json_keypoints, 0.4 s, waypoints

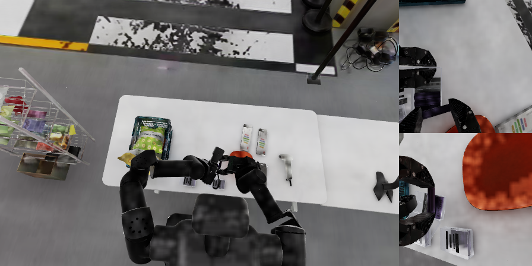R 402 -43 80, 15 54 -83, -98 18 -6, 48. L 414 39 79, 47 8 -88, -32 -91 -26, 2. Camera 36 59 1457, 37 2 -93, 8 -100 1
{"right": {"points": [384.0, -108.5, 179.0, 435.5, -49.6, 81.8, 368.6, -37.0, 77.9]}, "left": {"points": [357.4, 29.5, 184.5, 410.4, 28.9, 76.2, 417.5, 49.1, 81.9]}}

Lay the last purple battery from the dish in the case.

{"right": {"points": [376.7, -68.4, 175.1, 431.5, -9.5, 80.5, 371.5, 11.9, 80.6]}, "left": {"points": [357.6, 30.0, 184.5, 410.9, 30.3, 76.5, 417.4, 48.5, 81.7]}}
